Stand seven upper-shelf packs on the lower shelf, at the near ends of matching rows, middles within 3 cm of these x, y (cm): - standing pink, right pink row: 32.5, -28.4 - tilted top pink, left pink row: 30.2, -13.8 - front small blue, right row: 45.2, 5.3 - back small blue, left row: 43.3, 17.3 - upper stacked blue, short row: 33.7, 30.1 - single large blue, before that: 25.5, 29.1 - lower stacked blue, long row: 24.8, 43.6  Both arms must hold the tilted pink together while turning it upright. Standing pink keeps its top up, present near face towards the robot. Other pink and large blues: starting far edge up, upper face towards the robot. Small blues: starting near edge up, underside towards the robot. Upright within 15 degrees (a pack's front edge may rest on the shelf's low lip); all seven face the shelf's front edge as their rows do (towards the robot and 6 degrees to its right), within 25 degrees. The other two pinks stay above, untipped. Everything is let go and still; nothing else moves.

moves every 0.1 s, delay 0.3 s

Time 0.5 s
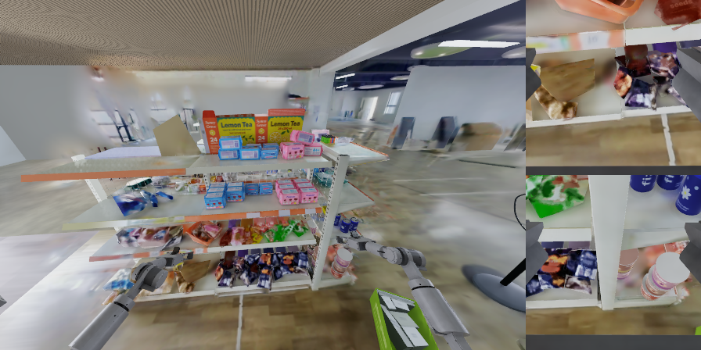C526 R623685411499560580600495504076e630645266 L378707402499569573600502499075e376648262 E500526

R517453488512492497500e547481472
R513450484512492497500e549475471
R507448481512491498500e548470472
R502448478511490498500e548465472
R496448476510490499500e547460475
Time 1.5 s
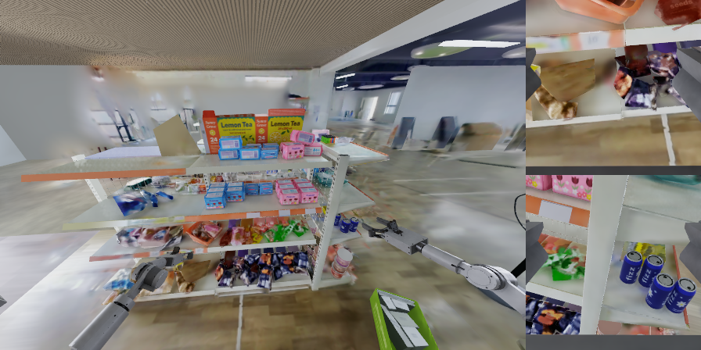C526 R633636393475527593594482530076e677614240 L378707402499569573600502499075e376648262 E500526

R482473475500494504500e527444499
R483479477498495505500e523445504
R484486479495496505500e519448507
R486494482494498504500e513452510 Le501497500
R490497484493500505500e510455513 Le501493500
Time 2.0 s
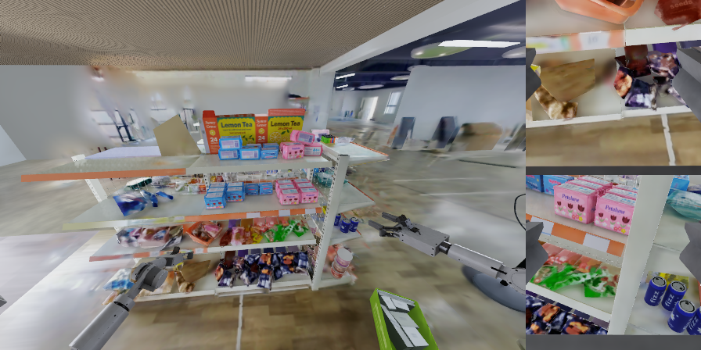C526 R624620379461524589590488542076e693586237 L378706402499569573600502500075e376648262 E500526

R491499485493500503500e508458514 L500496500
R493504487493500502500e506466515
R495507489493501502500e504470515
R497507490494501501500e502476513
R497505493495501501500e501482511
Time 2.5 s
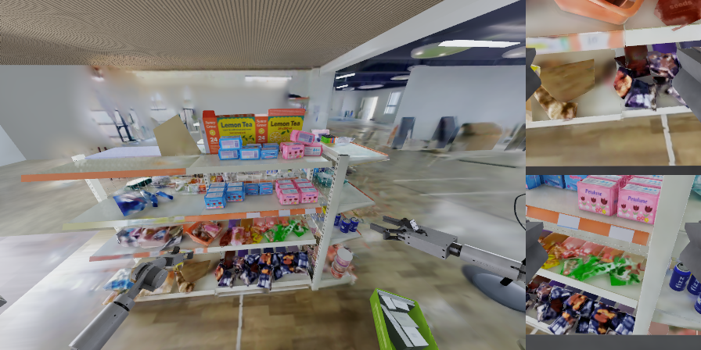C526 R619620371459533585590499544076e699562243 L378707402499569573600502499075e376648262 E500526

R498506494496501500500e501488508
R498501496e500493505
R498499498e500497501
R498498500
R499497500
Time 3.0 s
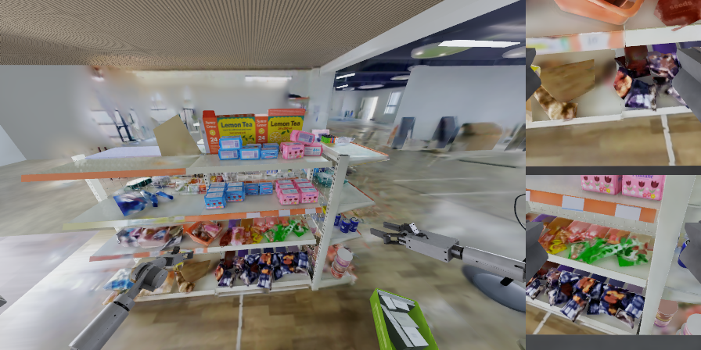C526 R619623368460539583591503542076e700554248 L378707402499569573600502499075e376648262 E500526

R499497500
R498497499
R499498500
hold
hold
